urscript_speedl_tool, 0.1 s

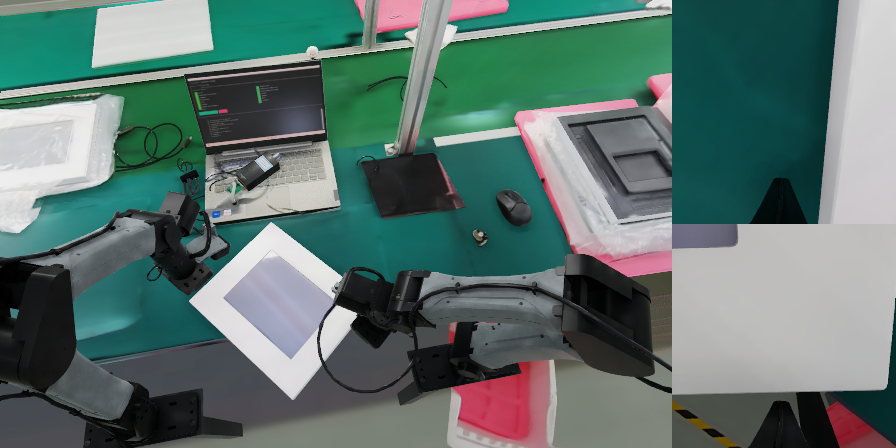R 68 799 214, -17 98 14, 65 0 76, 0. L -305 797 299, 1 100 -1, 77 -1 -63, 0. Camera 817, 0 87 49, 100 0 0

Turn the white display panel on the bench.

speedl(in_tool([0.000, 0.000, 0.000, 0.00, 0.00, 0.00]), a=5) # right
rq_move(255) # right
speedl(in_tool([0.001, 0.006, -0.001, 0.00, 0.00, 0.00]), a=5) # left
rq_move(255) # left
